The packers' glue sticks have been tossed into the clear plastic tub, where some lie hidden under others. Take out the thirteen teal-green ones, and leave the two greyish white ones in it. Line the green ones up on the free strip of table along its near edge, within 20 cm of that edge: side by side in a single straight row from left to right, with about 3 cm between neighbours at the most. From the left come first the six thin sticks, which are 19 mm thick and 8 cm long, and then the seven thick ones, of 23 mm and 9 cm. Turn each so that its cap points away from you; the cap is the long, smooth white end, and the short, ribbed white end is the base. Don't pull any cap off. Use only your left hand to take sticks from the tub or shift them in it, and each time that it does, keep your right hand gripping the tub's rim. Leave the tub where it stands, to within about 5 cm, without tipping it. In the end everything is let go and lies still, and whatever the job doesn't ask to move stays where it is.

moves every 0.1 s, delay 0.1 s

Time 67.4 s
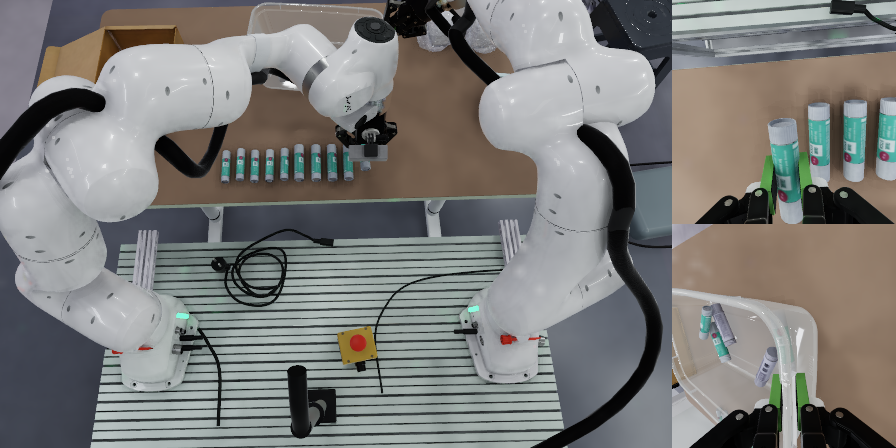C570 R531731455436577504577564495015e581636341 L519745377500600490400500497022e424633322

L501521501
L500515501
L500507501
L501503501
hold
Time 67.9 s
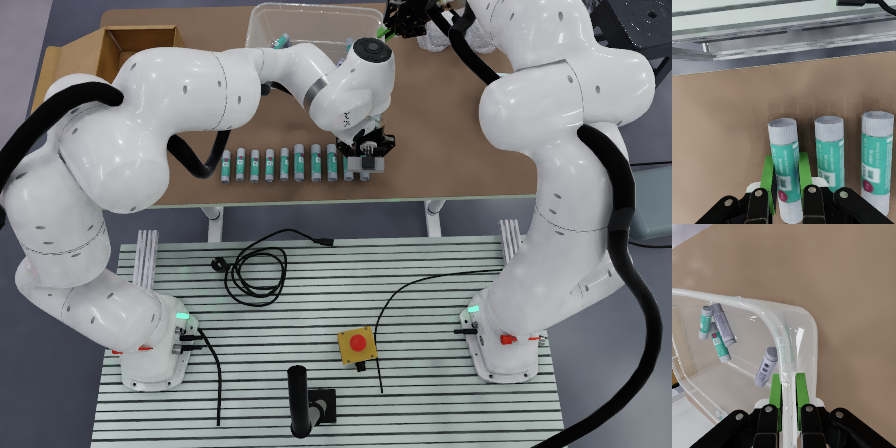C570 R531731455436577504577564495015e581636341 L519751377501600490400500497022e426636325

hold
hold
L501499501501500500514
L501499501501500500509
L500487500500500500509
L499474500
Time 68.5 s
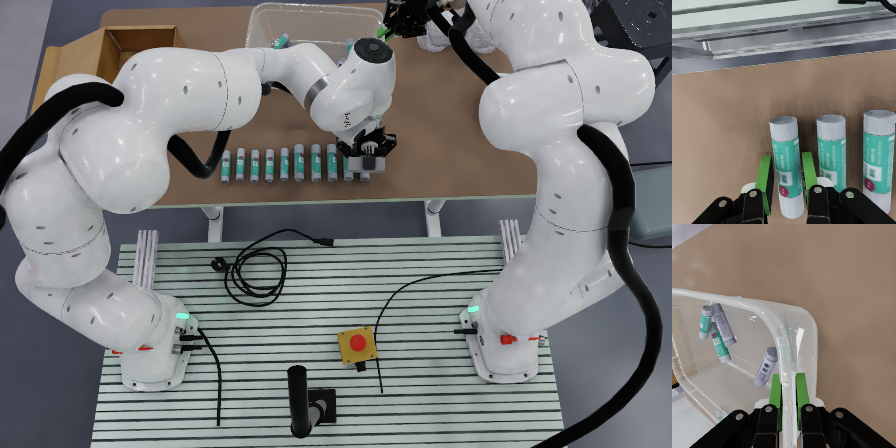C570 R531731455436577504577564495015e581636341 L520751377501600491400501497033e425635324

L489456514501487503512
L480449528502474505513
L469458546504462506510
L466470551504455506500
L464481555506452506500
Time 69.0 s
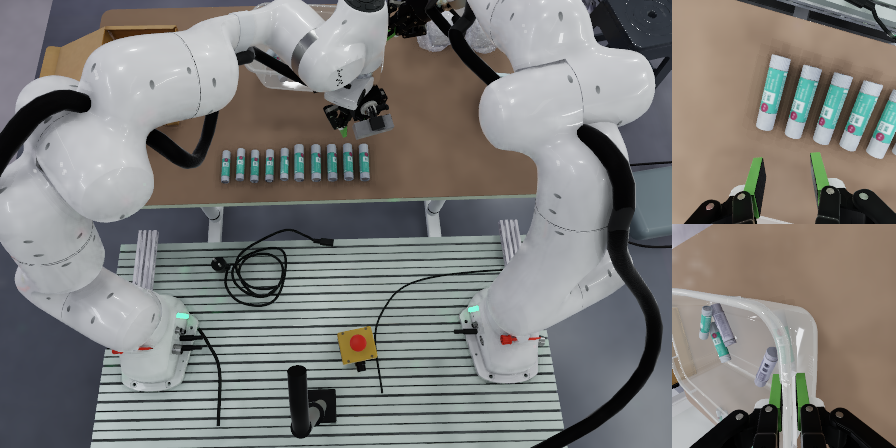C570 R531731455436577504577564495015e581636341 L508729394497600496416495446045e422632322

L465482556507452506500
L466485555508451505500
L466488555508451504500
L465490556508452503500
L465490556509452502500
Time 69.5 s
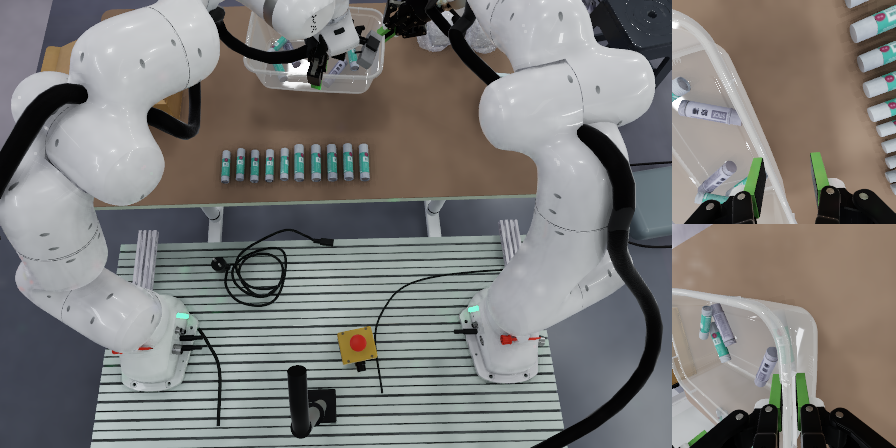C570 R531731455436577504577564495015e581636341 L488722423489599503492502400045e421636328

L466492556510452501500
L466494556511452501500
L467499554510454501500
L468502553510456501500
L479511535506470501500
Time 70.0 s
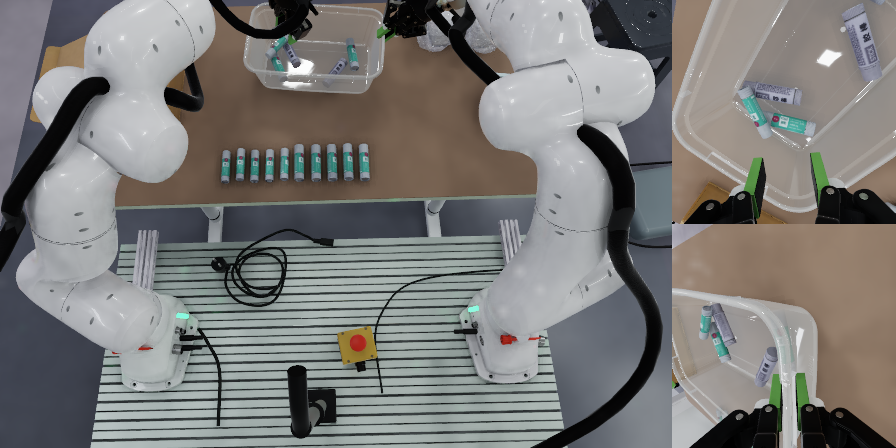C570 R531731455436577504577564495015e581636341 L469720451482598510571520433045e424644337

L490517519503484501500
L499512504500494500500
L500502502
L500496500
hold
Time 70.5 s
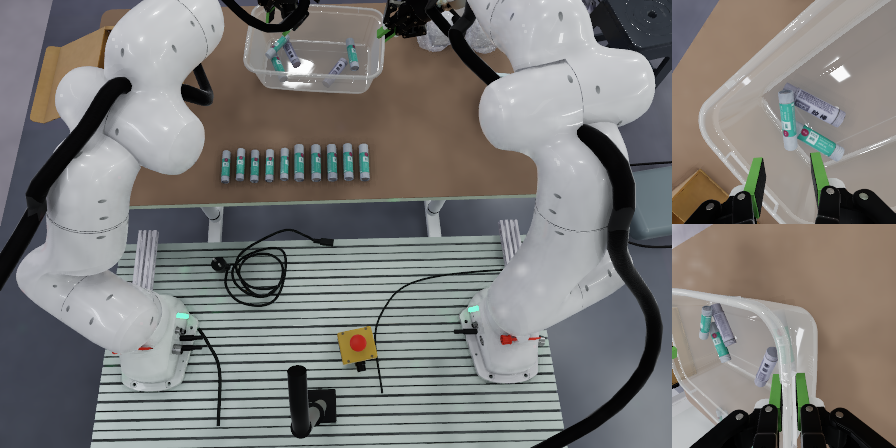C570 R531731455436577504577564495015e581636341 L466724456480597510580522444045e426650342

hold
hold
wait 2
L497511501499500500485
L495522503498500501485
L494535505497500501488
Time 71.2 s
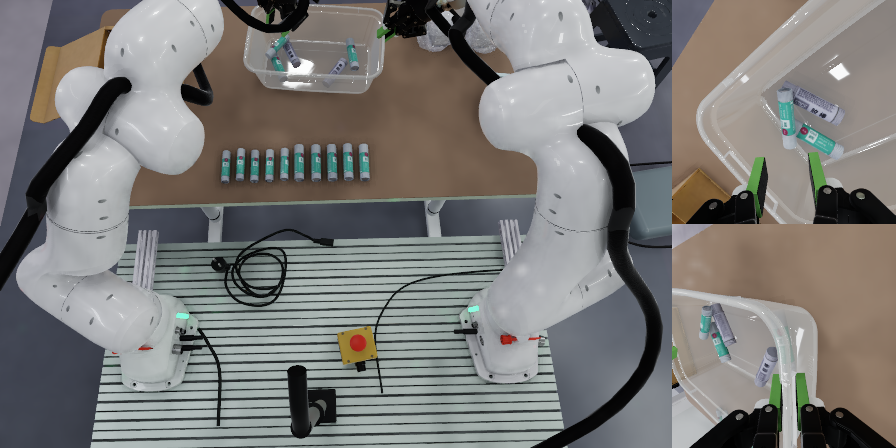C570 R531731455436577504577564495015e581636341 L465728456479598507580521443031e426652343

L495540507497500501500
L495534506
L495527506
L497517503
L498513501
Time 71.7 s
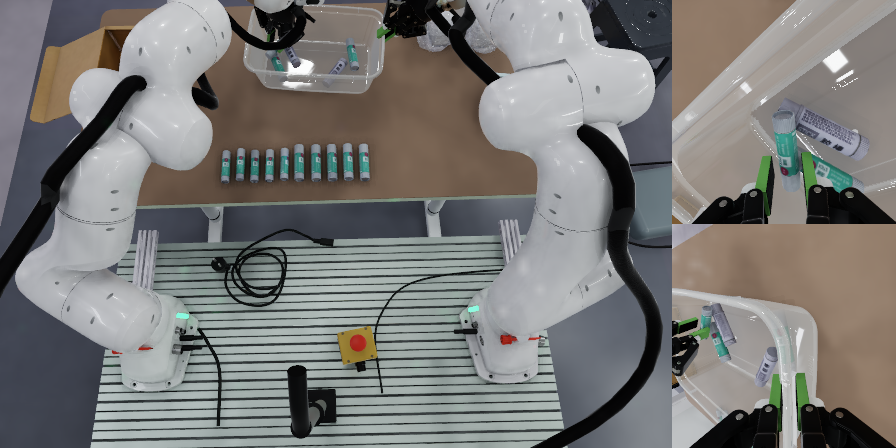C570 R531731455436577504577564495015e581636341 L462744458478597504579520443029e426657347

L500507501500500500471
L500504501500500500471
L501500501500500500474
L501500501500500500482
L501500501500500500482
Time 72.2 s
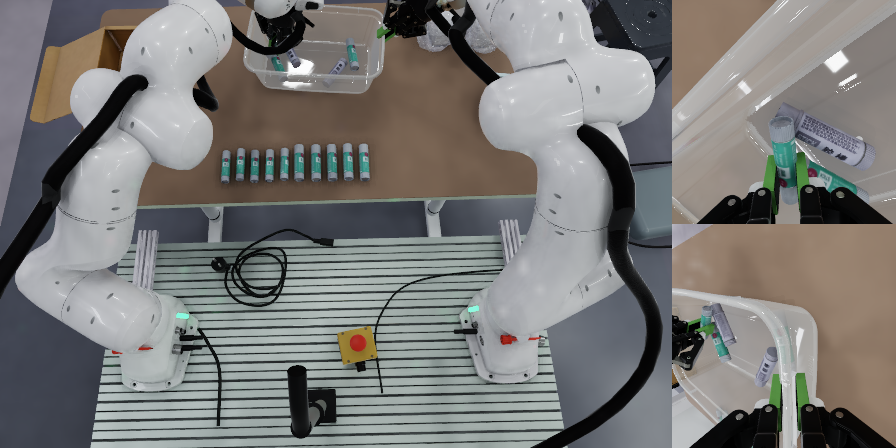C570 R531731455436577504577564495015e581636341 L462746458478597504579520443018e426657347

L501500501500500500482
hold
L503488500501500500490
L505477498502500499490
L503455486502509499490
L499444474500517499490
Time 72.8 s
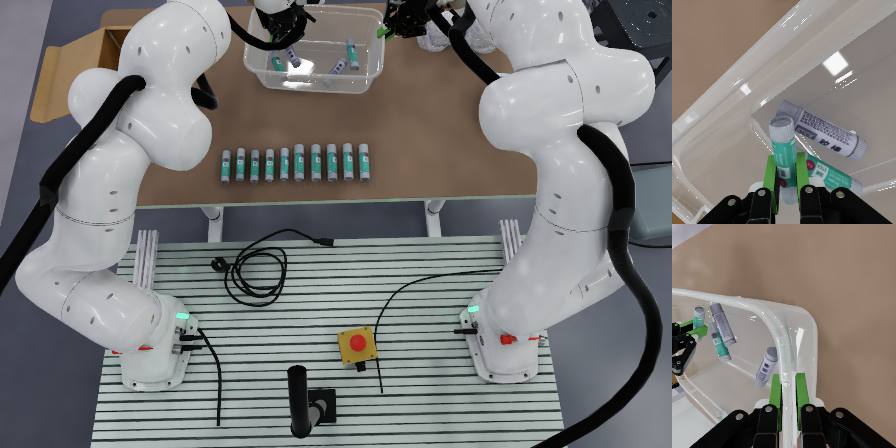C570 R531731455436577504577564495015e581636341 L464737457480598507576520439018e424651342

L487452455497532499490
L478468446495544500490
L471488441494548500490
L470492443494548500490
L471497444494548501490
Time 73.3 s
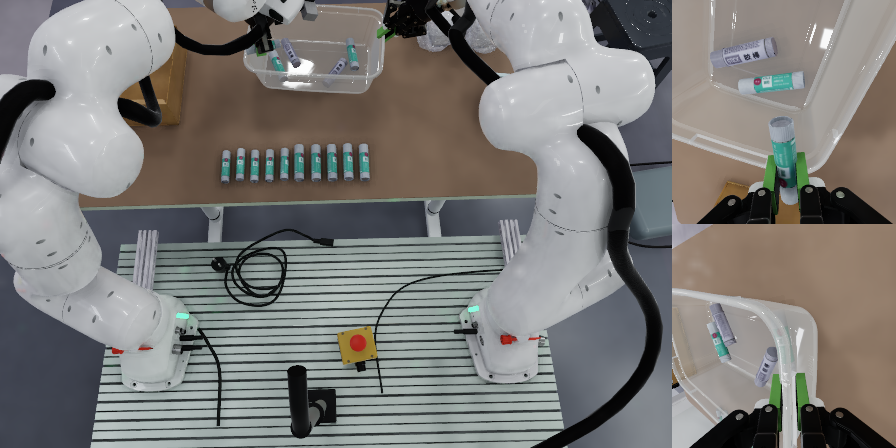C570 R531731455436577504577564495015e581636341 L454720430486599510512512401018e410628319

L470500445494548501490
L470504444495548500490
L471505446496546500490
L481504466498529500490
L481508465498529500490
